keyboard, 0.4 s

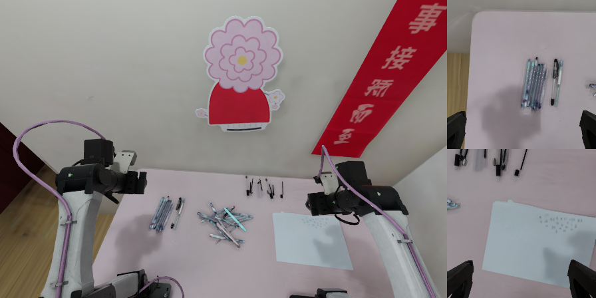R 346 628 296, -5 93 37, 99 1 11, 74. L -295 585 343, 1 88 48, 100 1 -4, 90. Camera 896, 2 76 65, 100 -3 0

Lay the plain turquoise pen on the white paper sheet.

R> a42 f21 w4 k2 q6 l1 x13
